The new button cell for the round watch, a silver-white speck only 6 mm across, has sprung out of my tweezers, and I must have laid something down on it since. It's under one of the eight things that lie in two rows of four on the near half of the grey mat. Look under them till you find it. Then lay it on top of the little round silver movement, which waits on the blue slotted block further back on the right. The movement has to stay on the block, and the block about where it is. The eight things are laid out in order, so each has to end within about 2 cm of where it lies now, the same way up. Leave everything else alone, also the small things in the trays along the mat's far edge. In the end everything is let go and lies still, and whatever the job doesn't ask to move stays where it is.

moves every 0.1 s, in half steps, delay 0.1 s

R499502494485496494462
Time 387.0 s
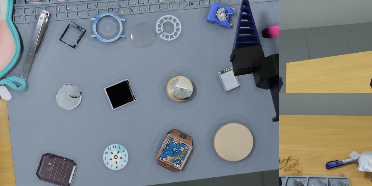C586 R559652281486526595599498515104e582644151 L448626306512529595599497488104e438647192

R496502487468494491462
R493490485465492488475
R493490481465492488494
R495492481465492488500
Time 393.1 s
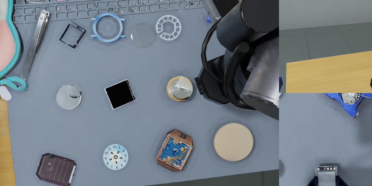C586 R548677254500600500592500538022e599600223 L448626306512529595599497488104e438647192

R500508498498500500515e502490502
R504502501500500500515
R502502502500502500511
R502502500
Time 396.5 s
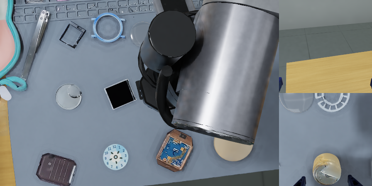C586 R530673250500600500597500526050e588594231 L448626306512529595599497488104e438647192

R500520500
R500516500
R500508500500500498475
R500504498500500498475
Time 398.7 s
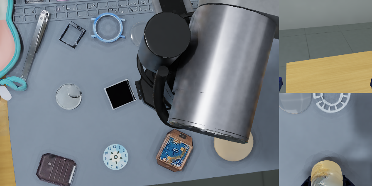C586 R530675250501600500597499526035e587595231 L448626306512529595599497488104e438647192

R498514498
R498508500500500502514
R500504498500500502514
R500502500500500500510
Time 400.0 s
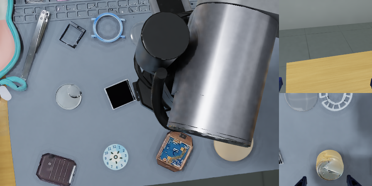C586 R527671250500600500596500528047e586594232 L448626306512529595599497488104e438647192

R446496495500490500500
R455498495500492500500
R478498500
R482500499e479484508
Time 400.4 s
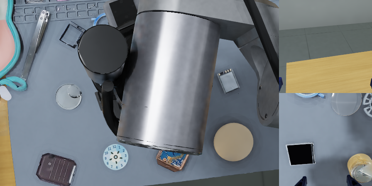C586 R517670248499600500594501535047e577594235 L448626306512529595599497488104e438647192

R478500500500498498500e477484508
R475498498500494500500
R481498497
R486500498
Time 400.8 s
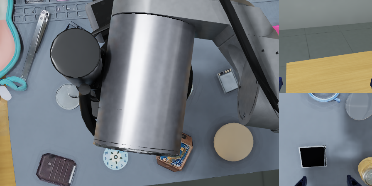C586 R514670248500600500593500537047e573592236 L448626306512529595599497488104e438647192

R484500499500498500500
R486498498
R486498498500498500500
R490500500
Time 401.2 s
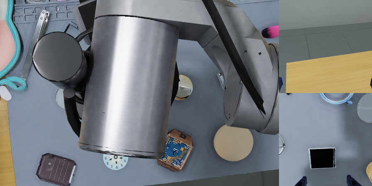C586 R510670248499600500593501538047e570592237 L448626306512529595599497488104e438647192

R496500501e492488503
Re496486503
hold
hold
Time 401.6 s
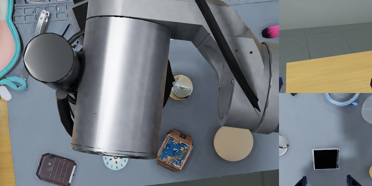C586 R509670247500600500592500539047e569591237 L448626306512529595599497488104e438647192

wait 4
R498522500
R498544498500498498500
R501546494
R499534496
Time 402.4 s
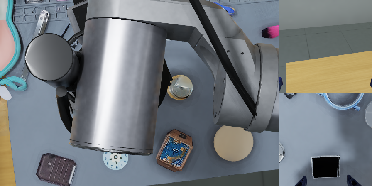C586 R509675248500600500592500539047e568593237 L448626306512529595599497488104e438647192

R500522498
R499516496
R500510498500500500479
R500506498500500500479
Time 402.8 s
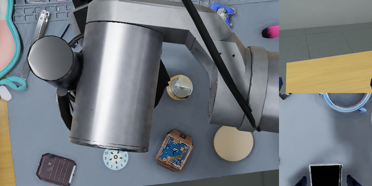C586 R509678248500600500592500539043e568595237 L448626306512529595599497488104e438647192

R500504498500500500488
R499504496500500500492
R499504496500498500492
R500504498500498500492
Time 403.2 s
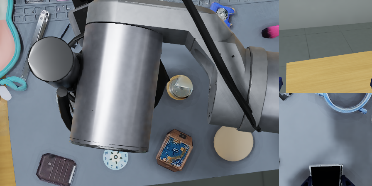C586 R509679248500600500592500539035e568595237 L448626306512529595599497488104e438647192

R502492498
R501482496
R509462480
R514448465
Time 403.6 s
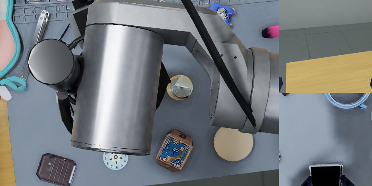C586 R510677247500600500592500539035e569594237 L448626306512529595599497488104e438647192

R508466476
R501488494
hold
hold
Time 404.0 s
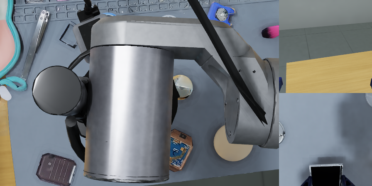C586 R511671243500600500592500539035e571592237 L448626306512529595599497488104e438647192

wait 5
R493516517
R484534535
R488536524
R497528507
R500520498
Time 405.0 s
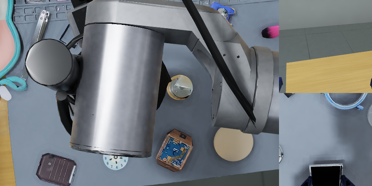C586 R509676248500600501592499539035e568594237 L448626306512529595599497488104e438647192

R500514498
R500508498498502500515
R498506498498502500515
R498504498500500500510
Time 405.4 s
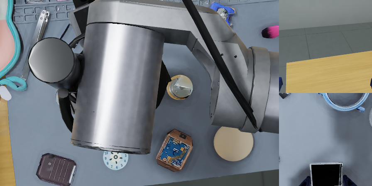C586 R509678248500600500592499539043e568595237 L448626306512529595599497488104e438647192

R497504496
R497504496
hold
hold
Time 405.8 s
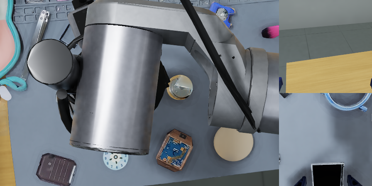C586 R509678248500600500592500539048e568595237 L448626306512529595599497488104e438647192

R500482500
R500464500
R474458502500508502500
R452466502500514500500
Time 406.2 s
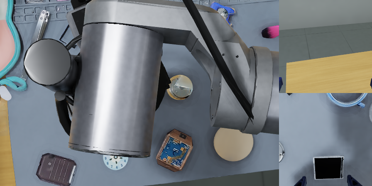C586 R508674247500600500593500538048e567593237 L448626306512529595599497488104e438647192

R460478501500510500500
R466488504502506500500
R468494501500506500500
R465494500500506500500
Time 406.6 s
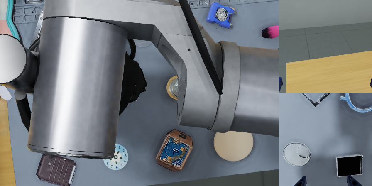C586 R500671247500600500595500531048e561592238 L448626306512529595599497488104e438647192

R476494502
R480494501500502500500
R484496501500504500500
R484496501
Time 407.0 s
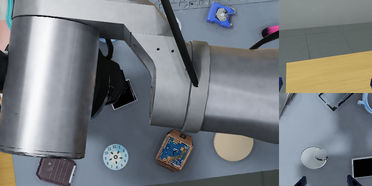C586 R495670247500600500596500528048e555592238 L448626306512529595599497488104e438647192

R486496500
R486494500502502500500
R486496500
R492496501
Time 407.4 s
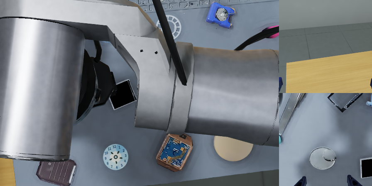C586 R492670246500600500596500527048e553592237 L448626306512529595599497488104e438647192

R499496504
R501498504
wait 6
R500514500500502500500
R498526500
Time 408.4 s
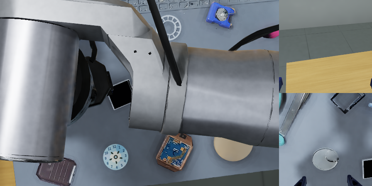C586 R491670247500600501596500527048e552592237 L448626306512529595599497488104e438647192

R499532496
R499526496
R499516496
R499514496
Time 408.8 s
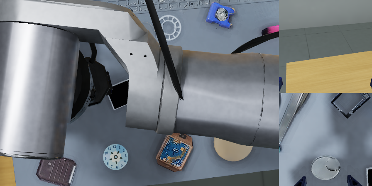C586 R491675247500600501597500526048e551594237 L448626306512529595599497488104e438647192

R500516498
R499518496
R499516496
R500514498
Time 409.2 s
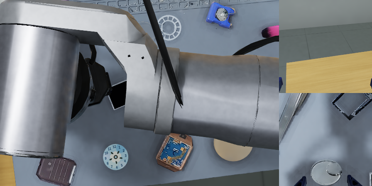C586 R491677247500600501597500526048e551595236 L448626306512529595599497488104e438647192

R500514498
R499510496
R499506496
R499504496
